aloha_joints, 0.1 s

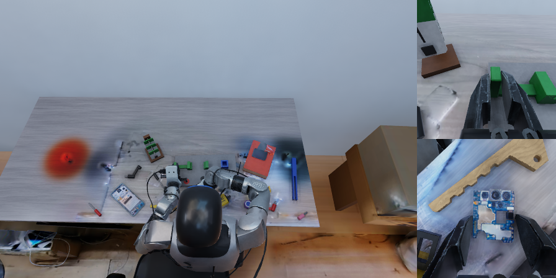R joints -61 -25 69 2 3 17 71, 182 33 12, -36 35 -87, 70 71 0, 49. L joints -1 30 -20 -21 -30 17 32, 329 154 50, 96 5 -27, 5 -100 0, 11. Camera -99 -28 1049, 50 3 -87, 2 -100 -2
[-0.024, 0.517, -0.353, -0.368, -0.528, 0.302, 0.556, 0.13, -1.058, -0.437, 1.208, 0.034, 0.048, 0.298, 1.231, 0.59]

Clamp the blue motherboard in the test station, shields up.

[-0.024, 0.517, -0.353, -0.368, -0.528, 0.302, 0.556, 0.00, -1.058, -0.437, 1.198, 0.034, 0.052, 0.306, 1.224, 0.08]
